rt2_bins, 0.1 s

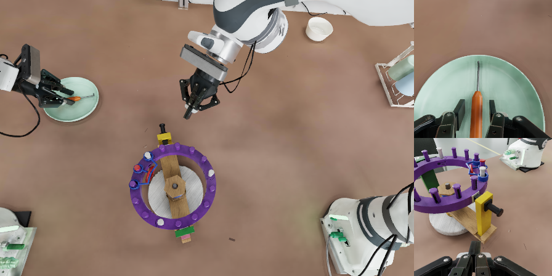R 302 -7 154, -61 43 -66, 57 82 1, 3. L 433 402 26, 14 -56 -81, -96 -27 2, 38. Camera -3 7 706, 38 -11 -92, -4 -99 10

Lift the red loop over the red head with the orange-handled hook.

0 128 128 128 128 128 128 248 128 129 130 128 128 128 147
